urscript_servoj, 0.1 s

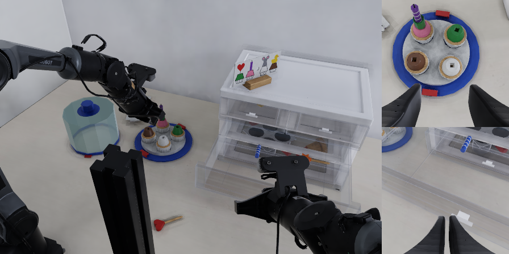R joints 36 67 -19 69 -11 -58, 243 -125 152, 69 38 -62, 47 -88 -3, 3. L joints -14 93 -57 0 29 0, 382 223 153, 49 -9 -87, -18 -98 0, 43. Camera -199 -140 657, 72 30 -62, 38 -93 0
servoj([0.6287, 1.1742, -0.3328, 1.1992, -0.2007, -1.0051]) # right
rq_move(247) # right
servoj([-0.2516, 1.6155, -0.9882, -0.0038, 0.5080, 0.0081]) # left
rq_move(143) # left

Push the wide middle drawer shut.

servoj([0.7320, 1.2194, -0.2618, 1.3446, -0.4893, -0.8422]) # right
rq_move(255) # right
rq_move(139) # left
